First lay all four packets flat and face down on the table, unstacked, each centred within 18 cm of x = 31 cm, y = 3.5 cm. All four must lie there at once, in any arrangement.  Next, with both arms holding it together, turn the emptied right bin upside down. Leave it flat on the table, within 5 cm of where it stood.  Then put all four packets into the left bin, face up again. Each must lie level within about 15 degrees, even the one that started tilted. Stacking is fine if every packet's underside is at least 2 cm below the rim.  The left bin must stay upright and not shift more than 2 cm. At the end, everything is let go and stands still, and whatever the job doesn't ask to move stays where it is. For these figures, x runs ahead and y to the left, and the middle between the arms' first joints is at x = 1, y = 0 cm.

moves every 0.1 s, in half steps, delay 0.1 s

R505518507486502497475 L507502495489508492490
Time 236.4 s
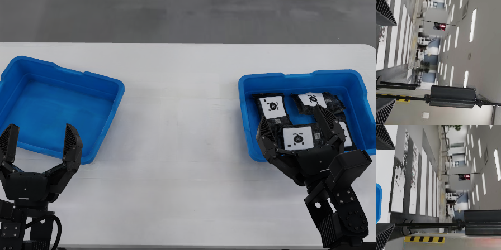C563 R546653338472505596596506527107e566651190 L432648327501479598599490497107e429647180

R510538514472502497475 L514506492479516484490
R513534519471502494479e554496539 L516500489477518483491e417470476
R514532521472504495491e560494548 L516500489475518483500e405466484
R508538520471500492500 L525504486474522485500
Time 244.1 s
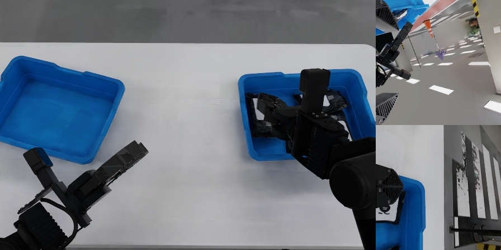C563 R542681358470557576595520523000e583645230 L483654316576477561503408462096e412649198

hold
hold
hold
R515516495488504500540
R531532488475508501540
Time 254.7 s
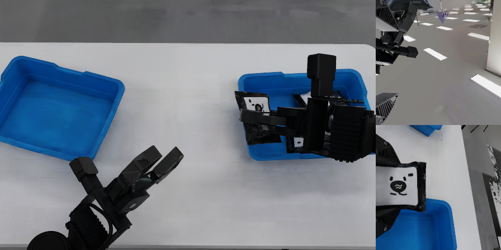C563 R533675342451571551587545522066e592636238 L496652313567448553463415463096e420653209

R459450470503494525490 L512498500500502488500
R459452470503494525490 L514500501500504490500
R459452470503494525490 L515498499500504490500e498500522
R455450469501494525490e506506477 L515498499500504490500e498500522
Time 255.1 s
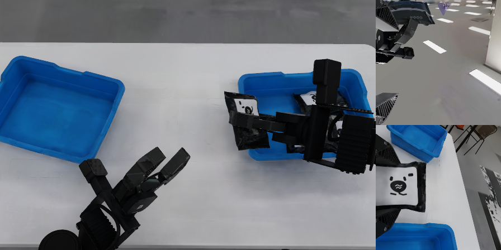C563 R525666335437560549577559527066e592638233 L498652313563442552455418463096e422654211

R455452469501494525490e504506478 L515502497502504492500
R457456467502494523490 L512500500502502490500
R453454467503494525490 L515498499502504490500
R451452468503492525490 L515498499502504490500e504500523
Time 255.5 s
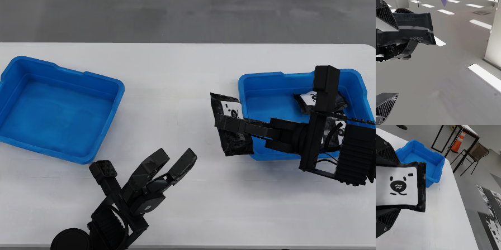C563 R515657328425548546564571530066e592640229 L501652312560438550449422464096e424654215

R455458469502494523490 L514496501502502492500e500500522
R460464474503496519490 L516498499501504494500
R465470479501496516490 L511498498501502494500
R472474485502496513490 L510496500499502494500
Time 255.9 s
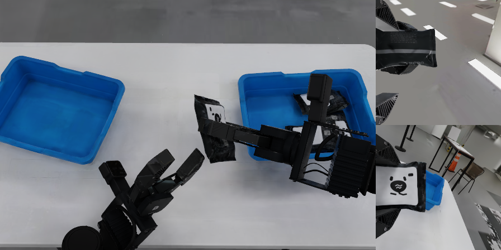C563 R507651322418537543552579533066e589643225 L503651312557434548444425464096e425654218

R483480491502498509490 L508496500
R485492495 L510492502e491498513
R484498497501500504490 L512488502e489496514
R482498497 L515488499
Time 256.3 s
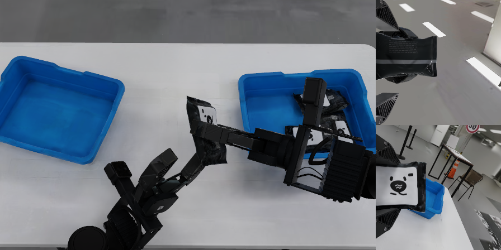C563 R503650321416533542549581534066e587644224 L505650312556433549443426465096e426654219

R484500497 L513490498
R484498497502498502490 L510490500502500498500
R484498497 L512490500
R484498497 L512490502e493498513
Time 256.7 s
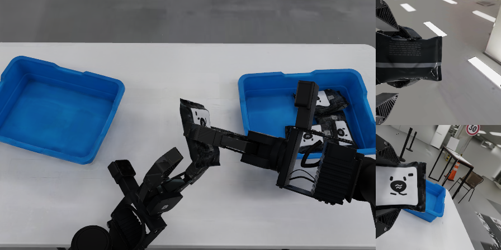C563 R500651320415533542548581534066e586645224 L507649312556432548442427464096e425654220

R490496500 L506494501e490496510
R496496499 L504498499
R500496502
R500494502
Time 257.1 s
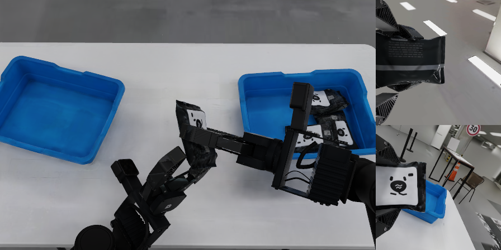C563 R499652320415533542548581534066e585645224 L508648312556432548442427464096e425654221

R500492502
R500494502
R500494502
R500496500
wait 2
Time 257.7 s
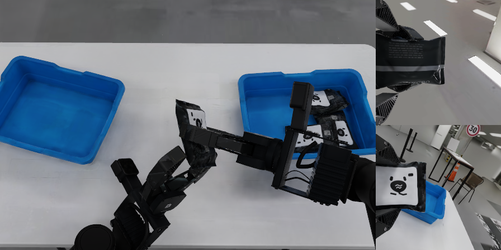C563 R499651320415532542547581534066e585645224 L508648312556432548442427464096e425654221

hold
hold
L500500500500500500460
L500500500500500500460
L500500500500500500460
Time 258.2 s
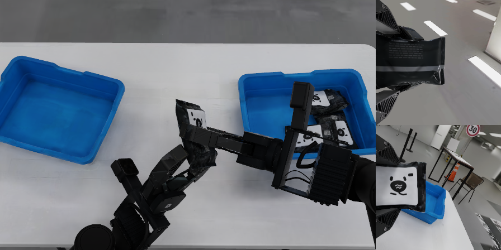C563 R499650320415532542547581534066e585645224 L508648312556432548442427464073e425654221

L500498500500500500460
L500498500500500500460
L500498500500500500460
L500498500500500500460
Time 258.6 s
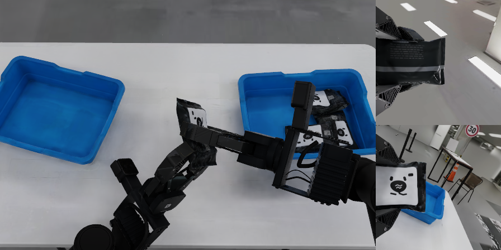C563 R499650320415532542547581534066e585645224 L508648312556432548442427464071e425654221

hold
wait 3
R498502500500500502519
R498502500500500502519
R498502500500500502516
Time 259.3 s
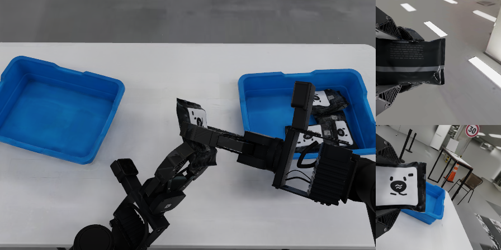C563 R499651320415531542547581535077e585646223 L508648312556433548442426464070e425654221

R502498502500500500507
hold
hold
hold
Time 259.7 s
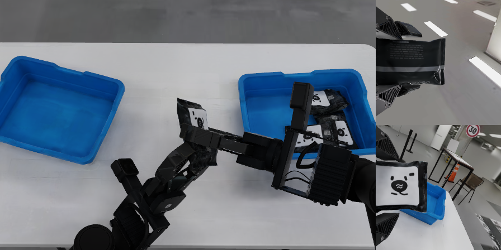C563 R499651320415531542547581534083e586644225 L508648312556433548442427464070e424653221

hold
R527490507503496496500 L482518501499500504490
R553482512505492493500 L464534499498500508490
R568496527513486484500 L469540500496500520490
R565516531516480479500 L485532501495500528490
R563524532517478475500 L492522498494500529490
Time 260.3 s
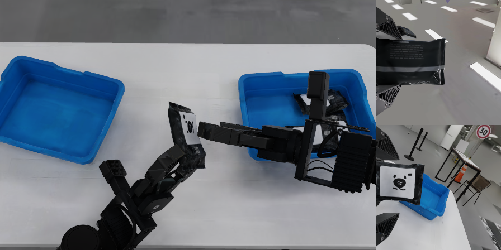C563 R510652323414537534549574545084e593638230 L503654313564441549452419466070e418652220

R561526532517476475500 L490522500494498529490
R559526530517474475500e553430545 L490524498496498530490
R559528530517474475500e545432541 L492524498496500532490
R561530530517474473500 L492522500494500531490
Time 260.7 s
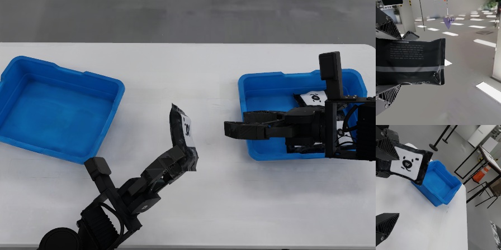C563 R522658328415548523551559563084e602626239 L502659313574458552471410469070e410649217

R560530528517474475500 L490520500494500529490
R558528529517476475500 L492522498496500530490
R559530530517476475500 L492524498496498530490
R558528529517474475500 L492522498494498529490
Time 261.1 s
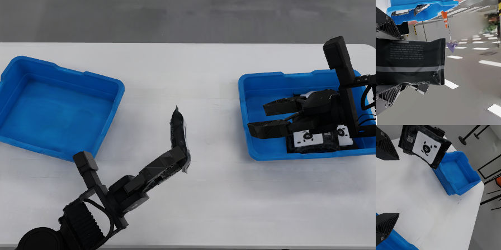C563 R535665333422561514546541579084e606617246 L500664314581477554492404472070e403646215

R560530528517474475500 L490522498494500529490
R558528527517474477500 L490520500496500530490
R560530528517476477500 L492522500496500530490
R559530530517476477500 L492522498496500530490
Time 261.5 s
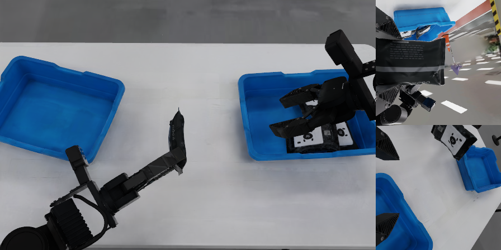C563 R548671339432573509536523591084e606612251 L499668315583497555513404476070e397643214

R556528529517474477500 L490522498496500530490
R556528529517474477500 L492522498494500529490
R556528529517474477500 L494522499494500529490
R556530529517474477500 L492518500496500530490
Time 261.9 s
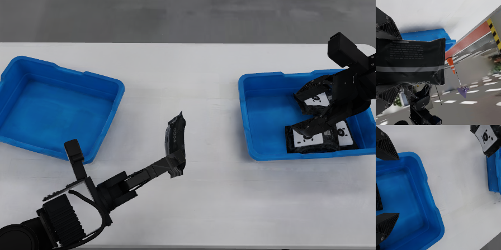C563 R560678344444583506520506598084e603610255 L497674315581518556534408480070e394640215

R555528531517474477500 L491520502496500530490
R556528529517474477500 L492520500496500530490
R556528529516476479500 L494520501496502530490
R548538524514480482500 L494520499496502530490
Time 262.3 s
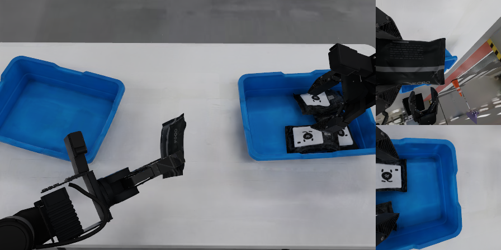C563 R572685350458590507500493600084e598609260 L495678316575537556553417484070e392638218

R539548518513484484500 L494520501496500530490
R520560502506490491500 L494518497495500528490
R506568489 L496518497495502526490
R498552491 L500510500499502518490
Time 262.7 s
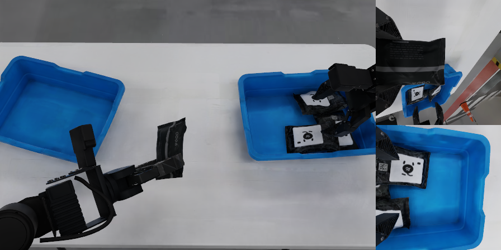C563 R578696351464593509492487599084e595610263 L492683317565553554569429487070e392638222

R499530465 L500512500498500520490
R501514441e581522418 L496520497495500526490
R505510450 L500510498497502516490
R504506450 L500508500497502516490
